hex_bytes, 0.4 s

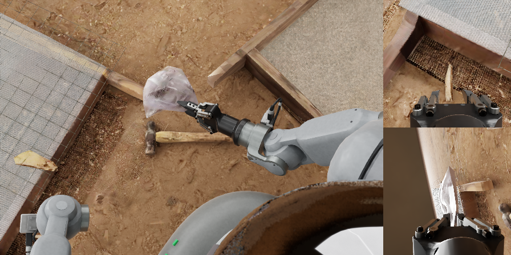R -30 1061 431, -84 22 49, 10 96 -26, 11. L -377 1206 114, -34 94 -2, -6 0 100, 43. Camera 1247, 0 95 33, 100 0 0

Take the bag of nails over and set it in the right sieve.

C797EF52A763B61901FFF8047FF7FE800800800900
